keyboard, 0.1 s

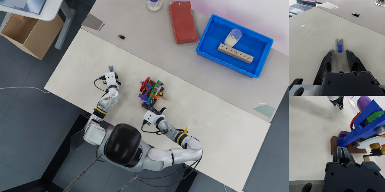R 29 1432 190, -47 54 70, 55 -43 71, 0. L -179 1451 381, -14 54 83, 99 0 17, 33. Camera 1468, 0 98 17, 100 0 0

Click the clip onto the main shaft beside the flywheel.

R> s1 L> f2 w2
